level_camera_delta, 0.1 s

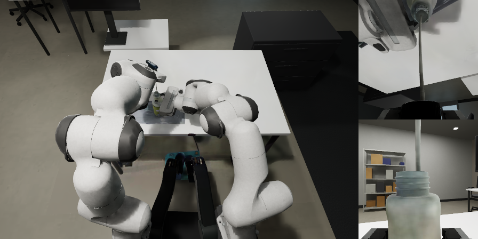R -118 971 807, -97 0 26, 26 -1 97, 43. L -125 763 808, 42 63 65, -85 3 53, 33. Camera 1122, 1 83 56, 100 -1 0

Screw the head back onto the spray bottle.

R496504501499502500457 L493546496503497502467
